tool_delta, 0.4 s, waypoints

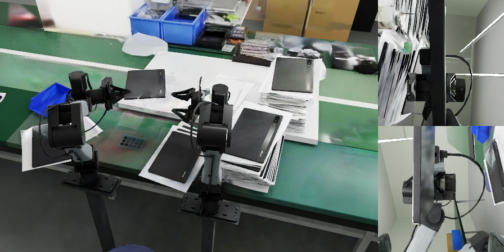R -51 776 1057, -94 1 34, -1 100 -7, 69. L -236 761 1101, 97 1 24, -1 -99 11, 5. Camera 1007, 0 64 76, 100 0 0

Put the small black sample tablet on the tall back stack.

R498488500501500494501 L498510500499499509495
